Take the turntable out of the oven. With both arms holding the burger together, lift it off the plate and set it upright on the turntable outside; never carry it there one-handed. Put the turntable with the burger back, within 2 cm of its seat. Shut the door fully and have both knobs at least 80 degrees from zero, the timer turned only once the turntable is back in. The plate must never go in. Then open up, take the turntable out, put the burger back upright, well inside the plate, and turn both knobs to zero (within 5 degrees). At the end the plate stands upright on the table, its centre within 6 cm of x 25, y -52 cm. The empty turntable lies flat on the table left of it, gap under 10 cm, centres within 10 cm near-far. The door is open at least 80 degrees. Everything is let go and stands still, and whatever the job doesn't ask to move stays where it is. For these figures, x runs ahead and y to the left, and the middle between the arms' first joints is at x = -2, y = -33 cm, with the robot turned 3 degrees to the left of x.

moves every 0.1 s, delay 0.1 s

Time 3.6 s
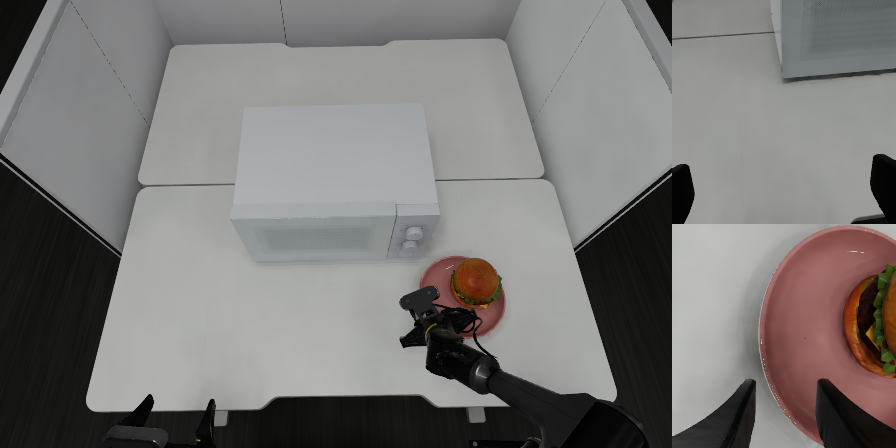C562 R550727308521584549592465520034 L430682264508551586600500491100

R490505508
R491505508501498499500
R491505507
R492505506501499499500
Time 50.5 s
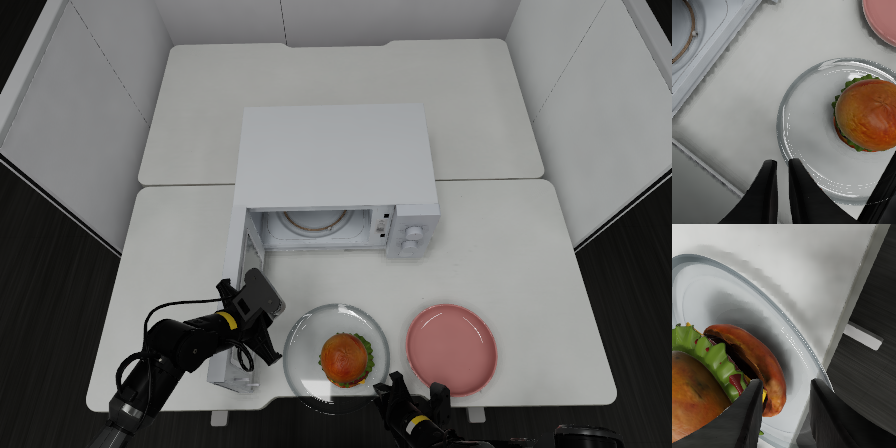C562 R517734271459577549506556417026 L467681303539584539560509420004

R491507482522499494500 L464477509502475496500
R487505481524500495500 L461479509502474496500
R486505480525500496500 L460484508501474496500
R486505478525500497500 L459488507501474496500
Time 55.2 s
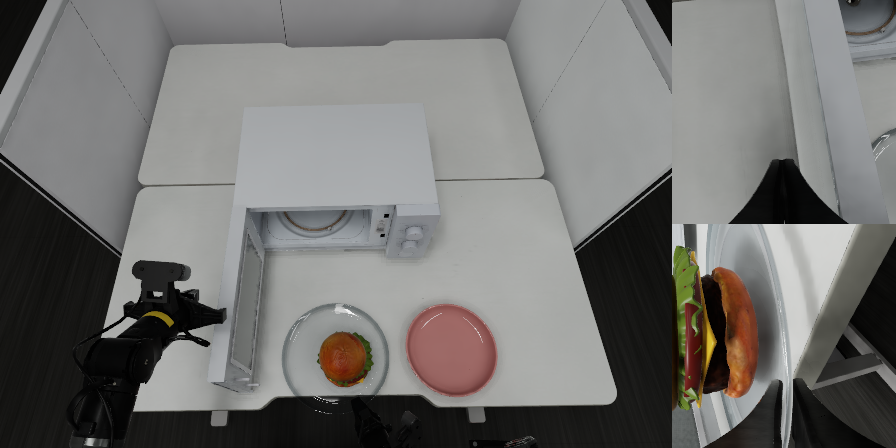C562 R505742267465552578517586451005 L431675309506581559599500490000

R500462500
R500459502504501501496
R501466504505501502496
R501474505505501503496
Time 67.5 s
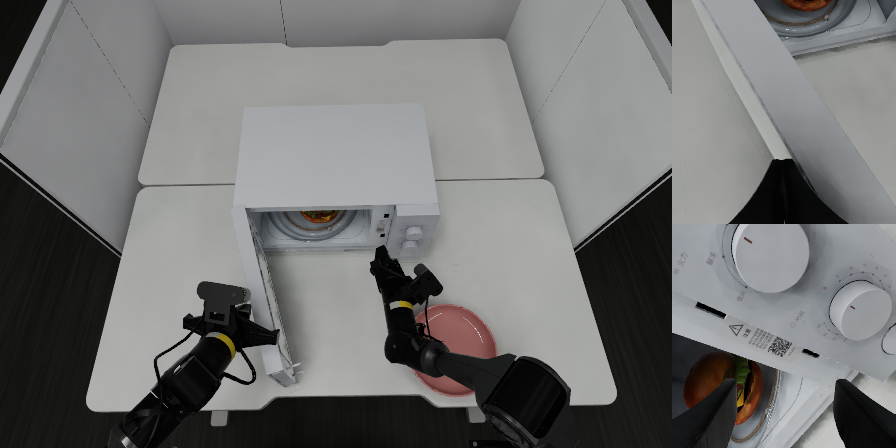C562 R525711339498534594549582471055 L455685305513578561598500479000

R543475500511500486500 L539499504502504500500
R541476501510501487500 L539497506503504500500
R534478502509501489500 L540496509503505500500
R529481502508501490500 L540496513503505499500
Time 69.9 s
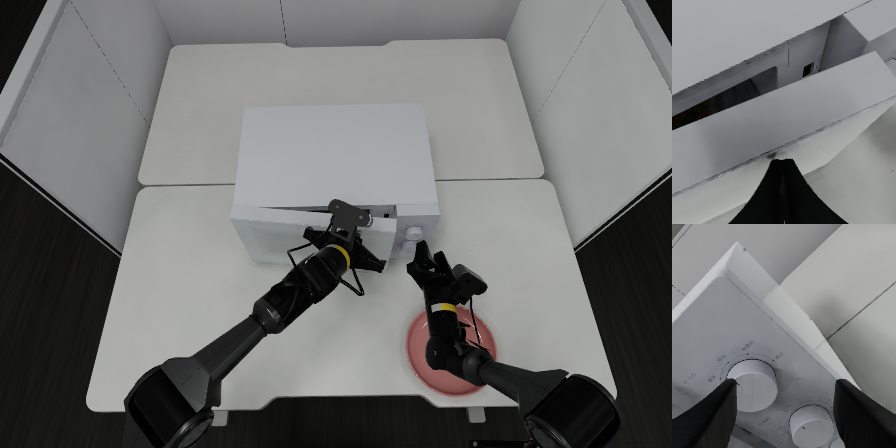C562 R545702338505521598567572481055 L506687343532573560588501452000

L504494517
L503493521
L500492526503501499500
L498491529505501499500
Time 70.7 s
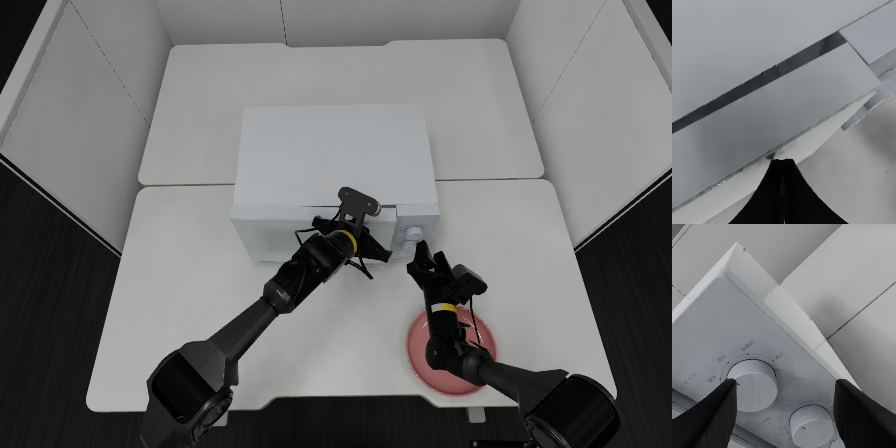C562 R545702338505521598567572481055 L509688347534577554585499448000

L494488529507499498500
L494488529507499498500
L494488526507499498500
L492487526508499498500
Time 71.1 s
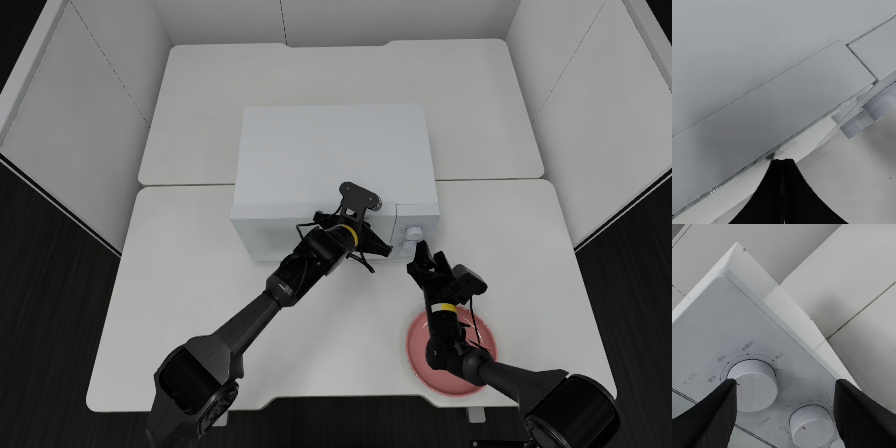C562 R545702338505521598567572481055 L510688350534578553585498448000

L491487526508499498500
L491486526509498498500
L490486526509498498500
L490486526509498498500
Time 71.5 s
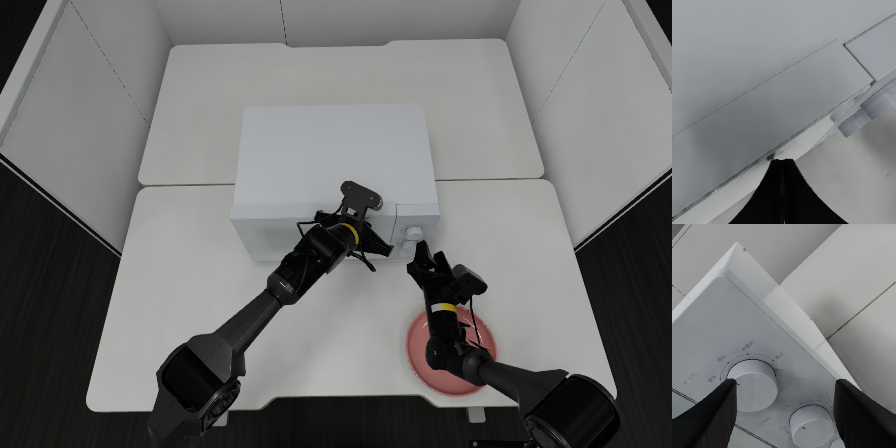C562 R545702338505521598567572481055 L511689350534578552585498447000

L490486526509498498500
L490486526509498498500
L490486526509498498500
R488500503 L491482517509498498500
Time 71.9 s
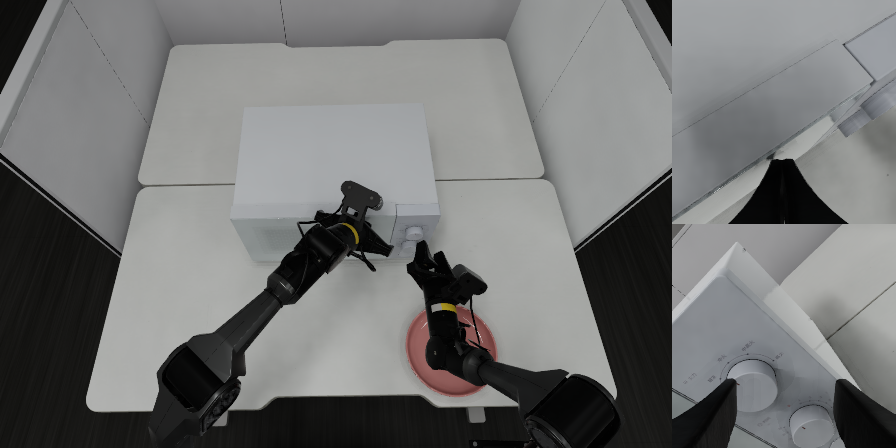C562 R545702338505521598567572481055 L511689350534579551585498447000

R476500507501501502500 L492479509509498498500
R475502513502501501500 L494476501508497498500
R479503517503501501500 L495472492507498498500
R489504518 L498466496506498499500
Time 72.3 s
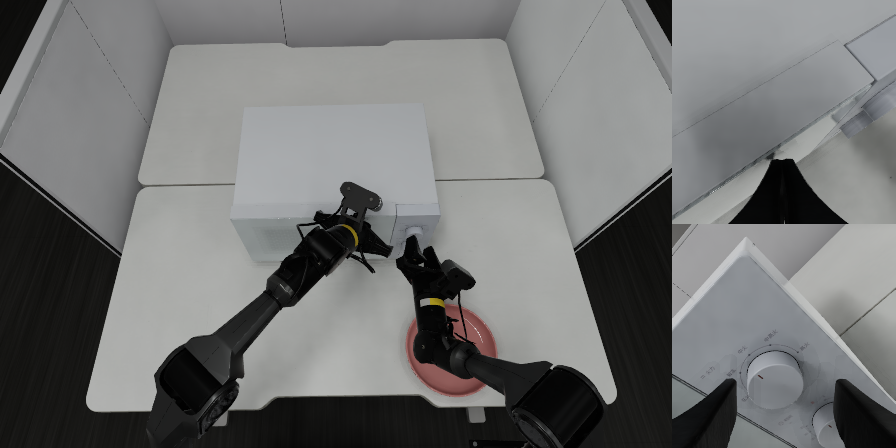C562 R539702342505519598565574482055 L510687350534577554585499448000

R495503516503500500500 L503465500505499499500
R497502513 L507470502
R500501510 L506477501
R500500506 L506488502
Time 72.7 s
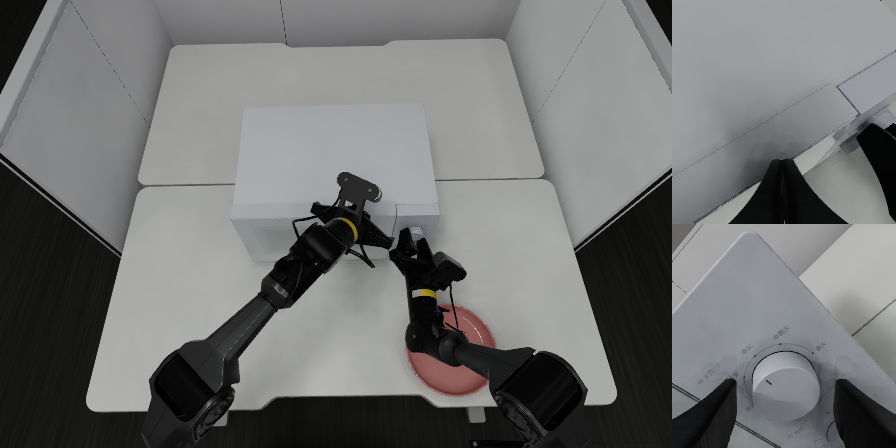C562 R537703347505517598565574484055 L510678351534573559586501450000

R500500503 L506494503
L507497504
L507497504
L506496504
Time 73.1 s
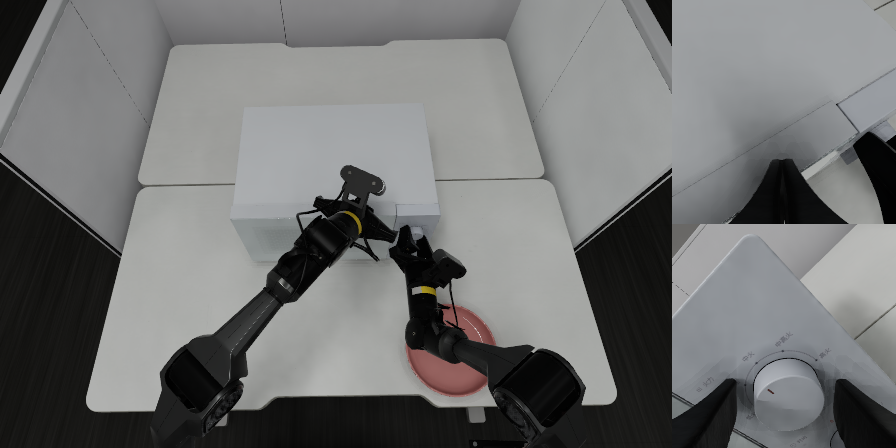C562 R537703348505516599565574484055 L511677353533574559587501450000

L506495504
R500501500500500500479 L504495502
R500501500500500500479 L502496499
R500500500500500500488 L501496498
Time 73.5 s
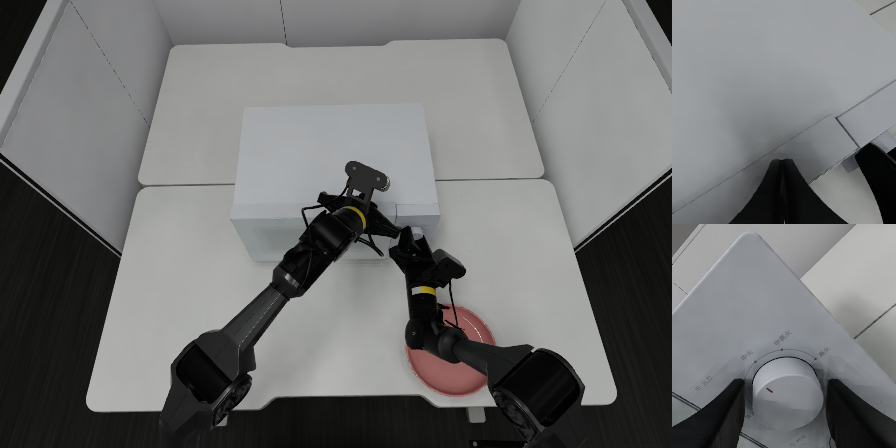C562 R537703348505517598565574484042 L513676355533574559586502450000

L501496498
L501496498
L500496498
R500500500502498476506 L500497498
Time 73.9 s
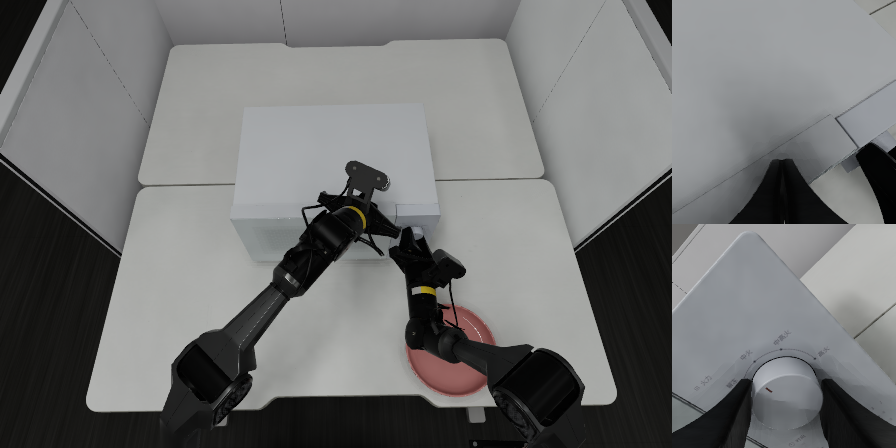C562 R537703348505517598565574484039 L513676355533574559586502450000

R500500500503496452500 L500497498
R500500500503494433500 L500497499
R500500500503493426500 L500497499
R499500499503493425500 L500497499
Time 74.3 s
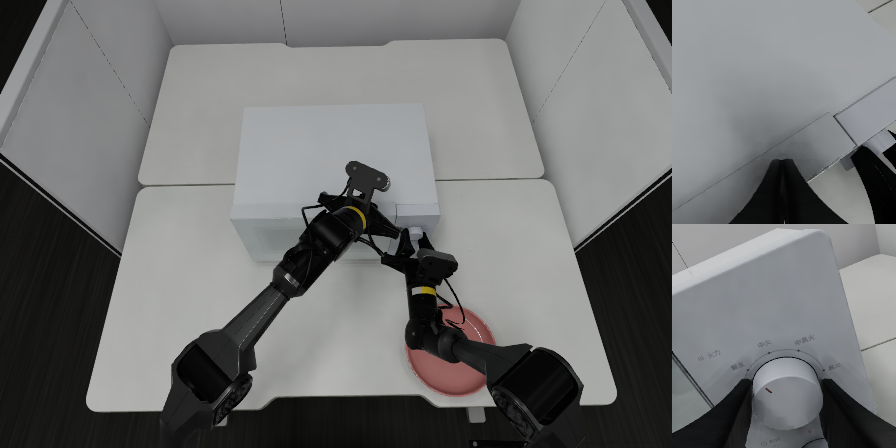C562 R538704348507514599593535489038 L513676355533574558586502449000

R499500499503492424500 L500497500
R499500499503492424500 L500497500
R499500499503492424500 L500498500
R498500499502494448500
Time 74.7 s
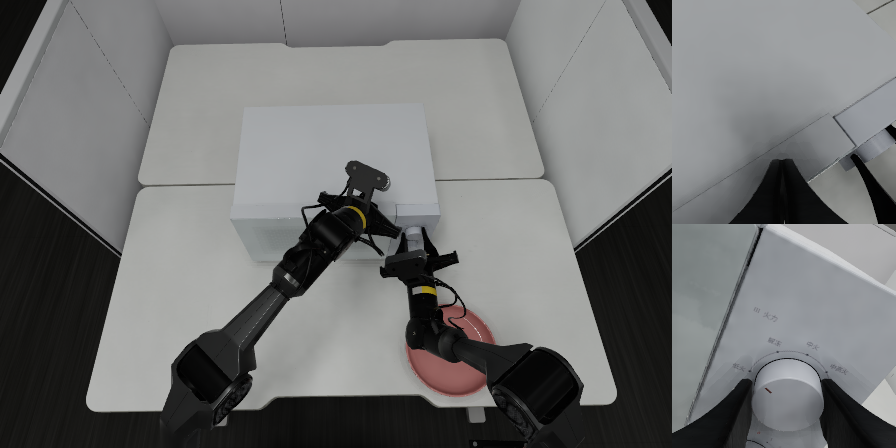C562 R539703349506509599589455499038 L513676355533574559586501449000

R498500498501496472500
R498500498500498490500
R498501499500498495500
R498500499500498496500
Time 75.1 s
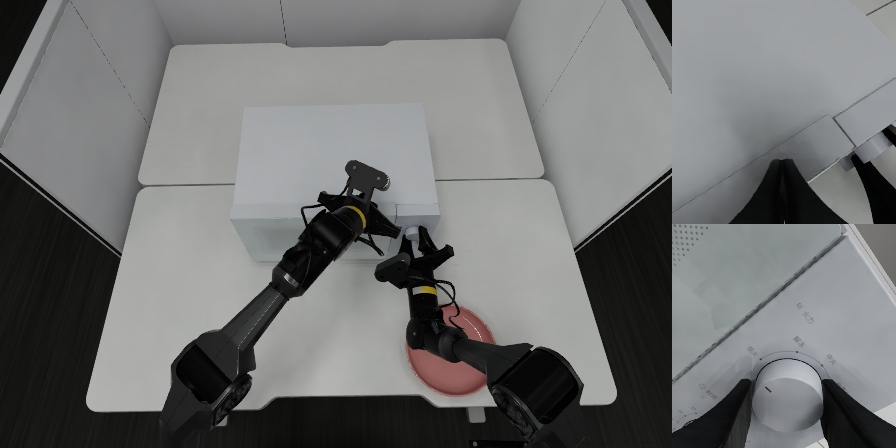C562 R540703349505507600572430502038 L513676355533574559586501449000

R498500498500498496500
R498501498500498496500
R498501499500499496500
R499500499500499496500
hold
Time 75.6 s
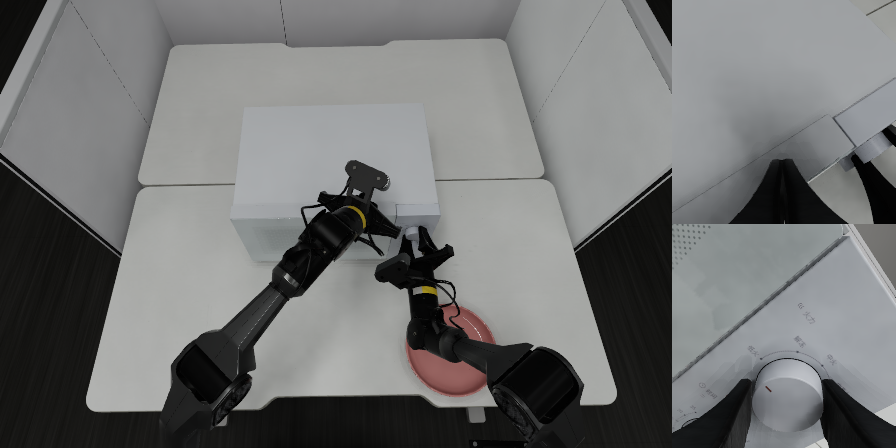C562 R540703349504507600570429502039 L513676355533574559586501449000

hold
hold
hold
R500501500499500501515
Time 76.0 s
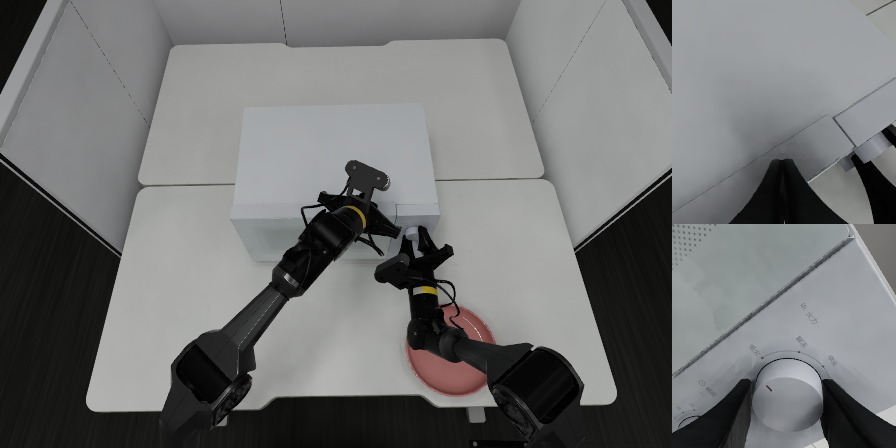C562 R540703349504506600569427502039 L513676355533574559586501449000

R500501500499500501515
R500500500500500504510
R502497501501502506500
R502497501501502506500
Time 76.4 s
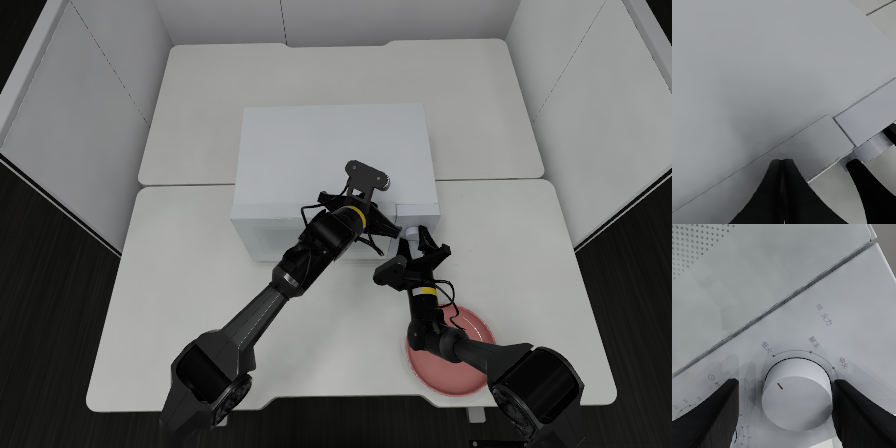C562 R539704348502508600565424505053 L513676355533574559586501449000

R502497501501502504500
R503496489501502503500
R503496477
R502511473496501500500
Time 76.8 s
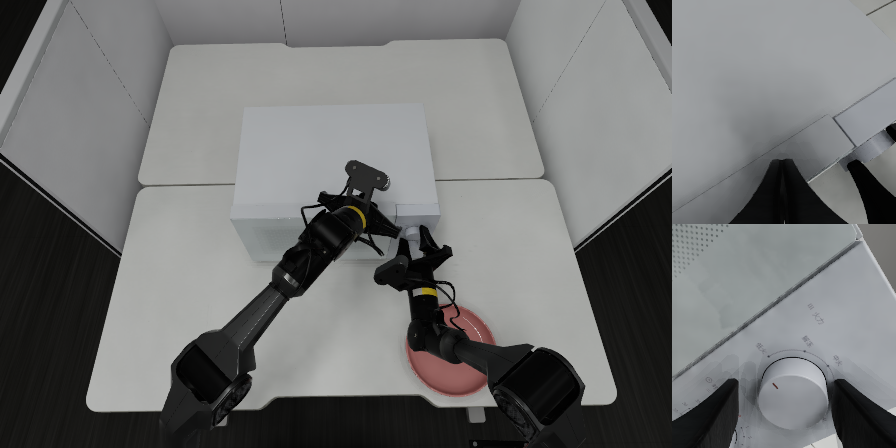C562 R539703347503507600568427503053 L513676355533574559586501449000

R502527476492500498500
R501539487490500497500
R501542495490500497500
R499541499490500497500
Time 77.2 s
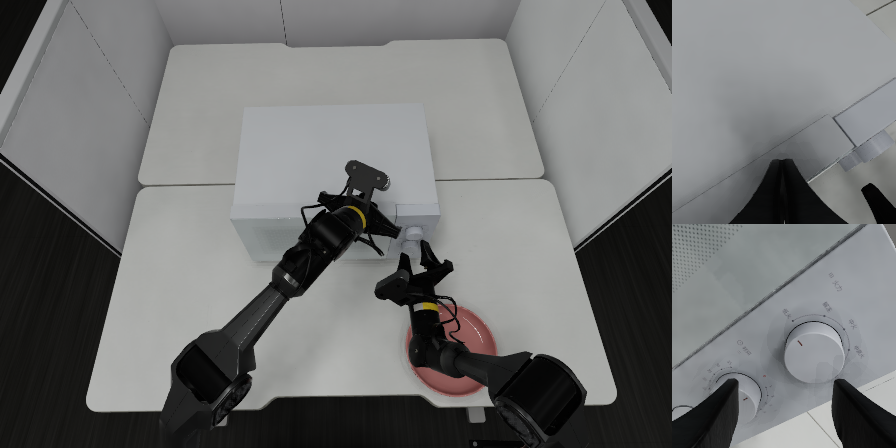C562 R540709341503512599567426507053 L513676355533574559586501449000

R500531499492499497500
R500523506495499498500
R500517511
R499515513
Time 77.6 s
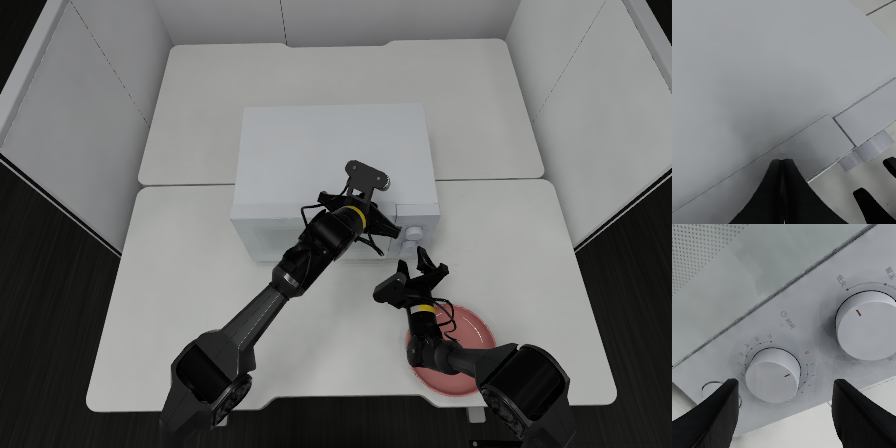C562 R540716341503519598566426512053 L513676355533574559586501449000

R498511510
R498509509500499499500
R498509508
R498509509
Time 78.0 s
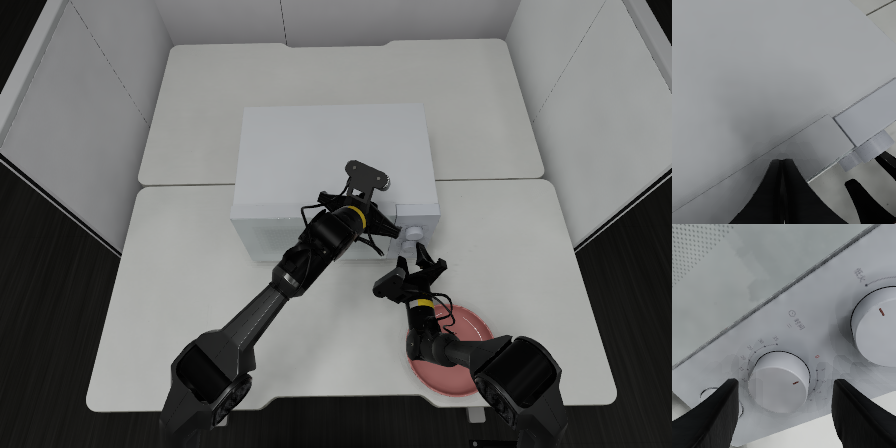C562 R540719344503519598566426512053 L513676355533574559586501449000

R499507510
R499505510501500499500
R499505508
R499505505
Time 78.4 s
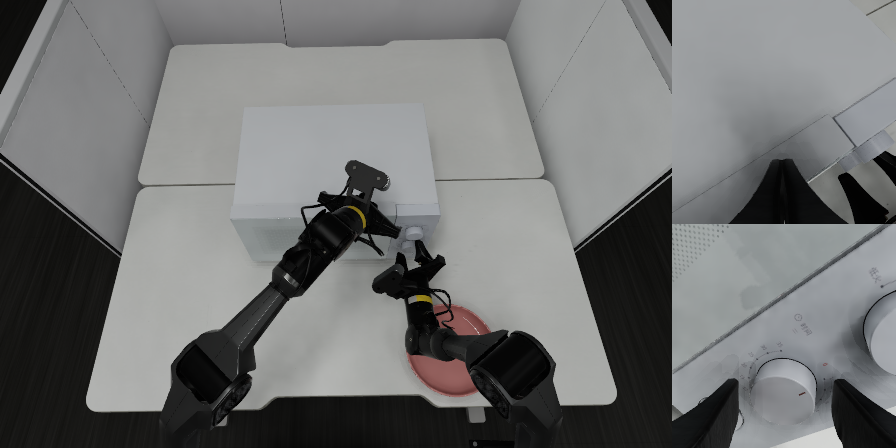C562 R539720347503518598566426512053 L513676355533574559586501449000

R500504503
R500504502500500499481
R500504501500500499481
R500503501500500499490
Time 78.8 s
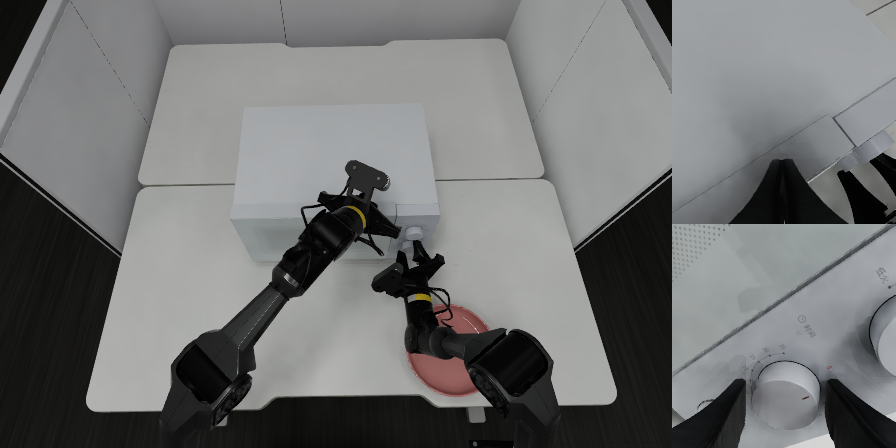C562 R539720348503518598566426512042 L513676355533574559586501449000

R501503501
R501503501
R501502501
R501502501499504520506
R501502501498508540500
R501503501498512556500
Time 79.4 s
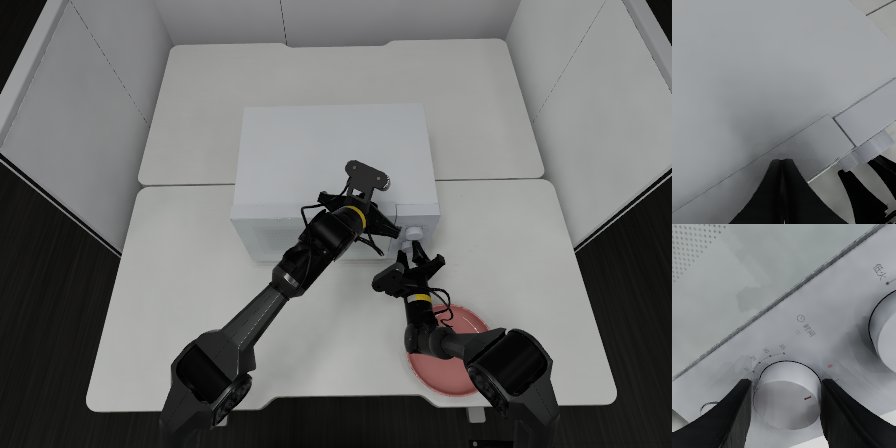C562 R539721348503518598573433510039 L513676355533574559586501449000

R500503501497513562500
R500503501497513563500
R500503501496513564500
R500503500496514564500
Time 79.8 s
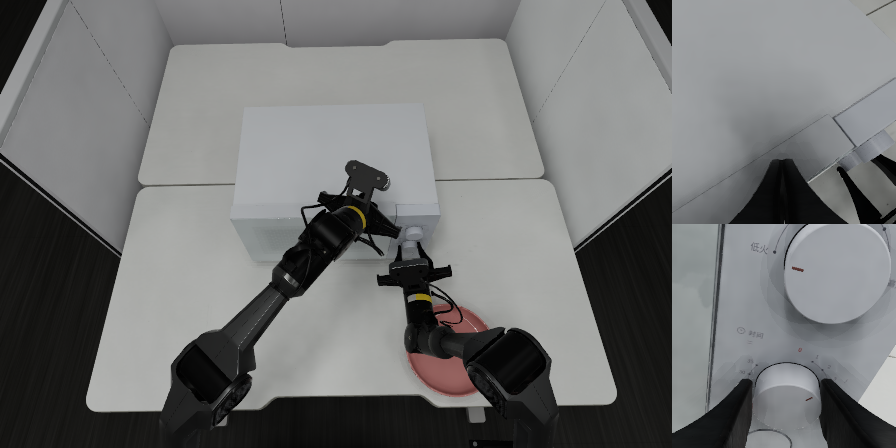C562 R539721348506520598600492496038 L513676355533574559586501449000

R500504500496514564500
R500504500496513564500
R498503499496513565500
R498503499496509544500
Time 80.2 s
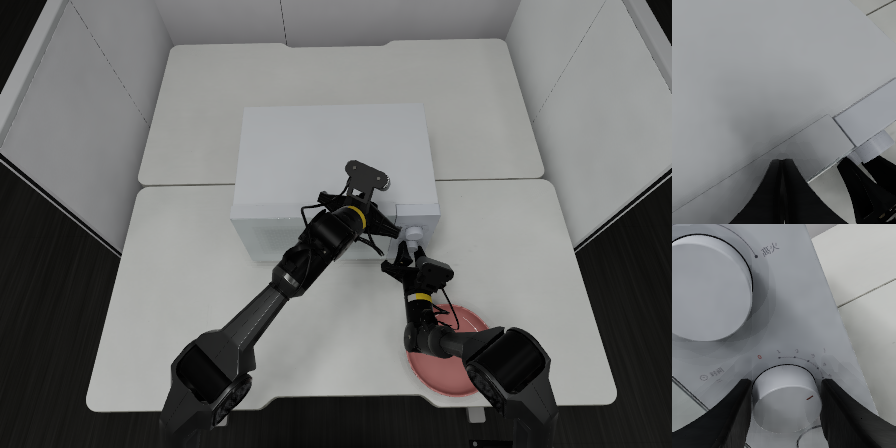C562 R538720348506524597579558481039 L513676355533574559586501449000

R498503499497505524500
R498503500498502508500
R498502500498501504500
R498502500498500502500
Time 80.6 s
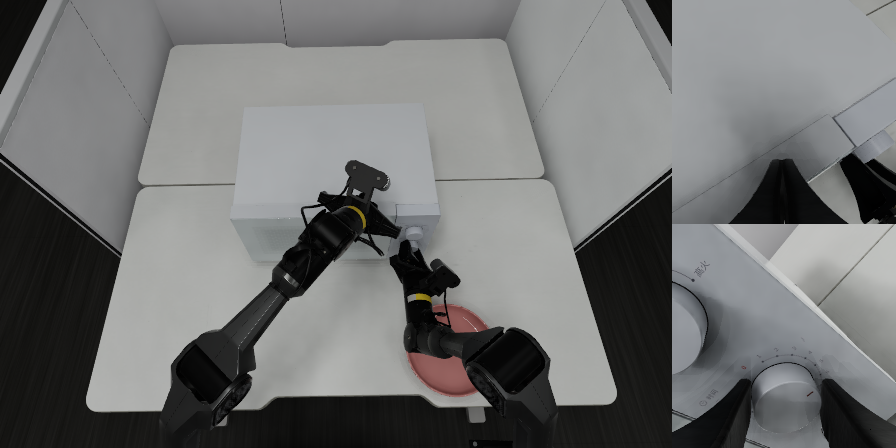C562 R538720348506526597559577476039 L513676355533574559586501449000

R498503500
R498502500
R498502500
R498502500498500502515
R498502500498500502515
R498502500499500501510
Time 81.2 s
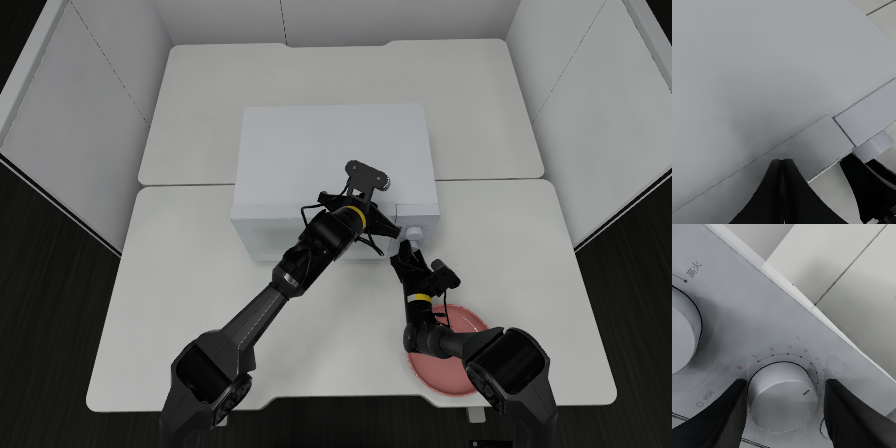C562 R538721348506527596556578474048 L513676355533574559586501449000

R496498501
R496497501
R496497502
R497495489
R497492476
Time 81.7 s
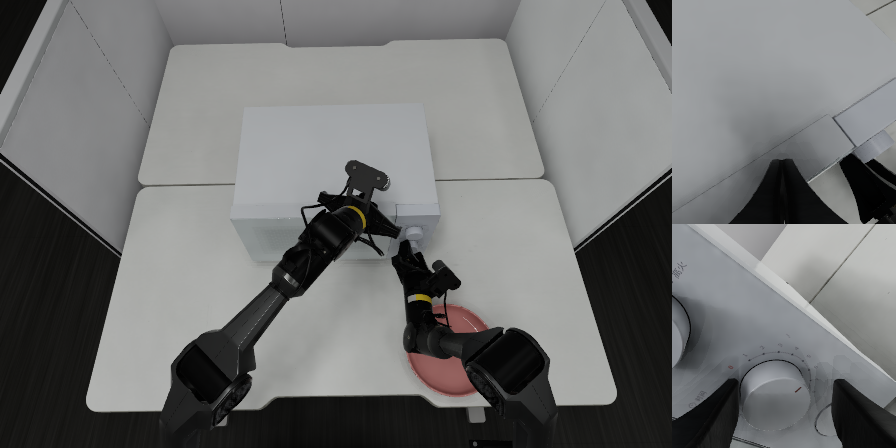C562 R538721348507528596555579473053 L513676355533574559586501449000

R498495472500496493495
R503500473499494488495
R506506483499492483489
R506509491499489480491
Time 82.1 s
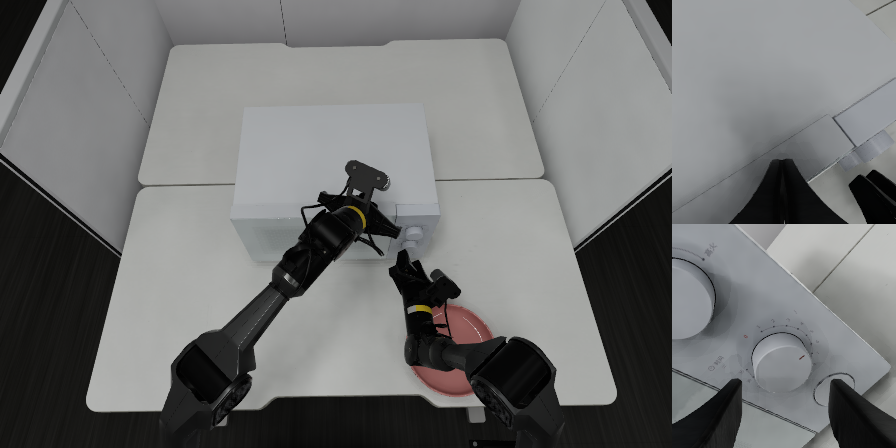C562 R537721341504529596560576475047 L513676355533574559586501449000

R504510496499487478488
R504512497498487477492
R504514497497487476488
R503516496497487476491
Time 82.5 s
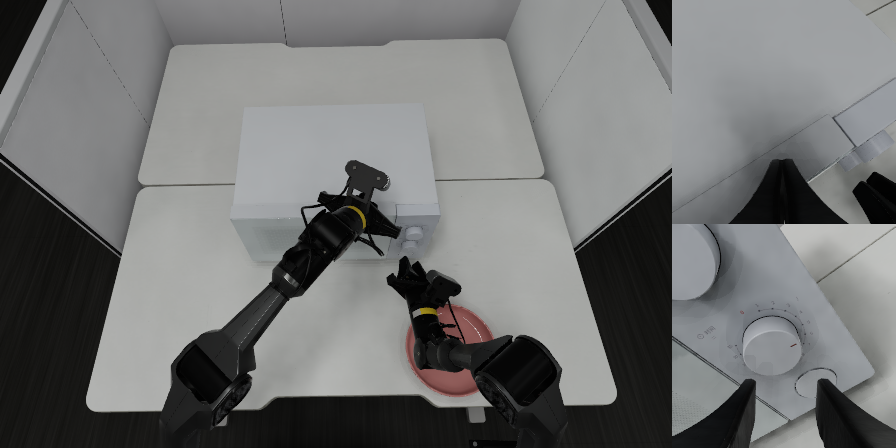C562 R538724340497532595577561482032 L513676355533574559586501449000

R504516496497486476487
R504516496496486477491
R504518495496486476488
R504518495496487476492
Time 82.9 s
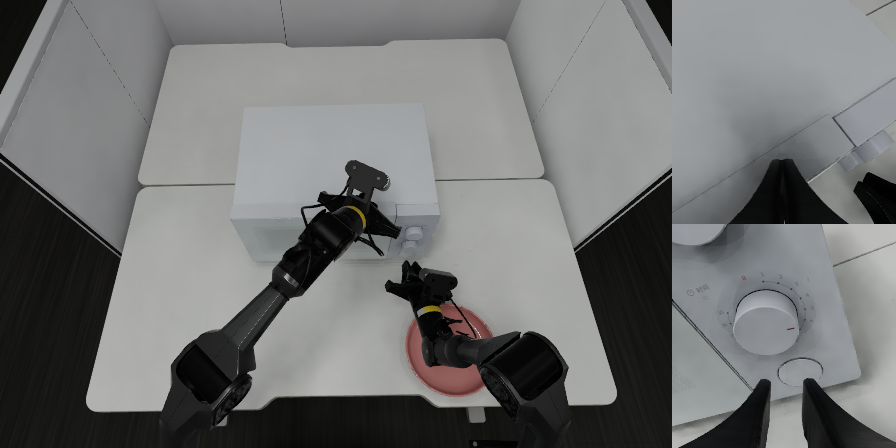C562 R539728340491537592591541492016 L513676355533574559586501449000

R504517495497487477492
R505517496497487477495
R501517508497489482493
R497517520498492486500
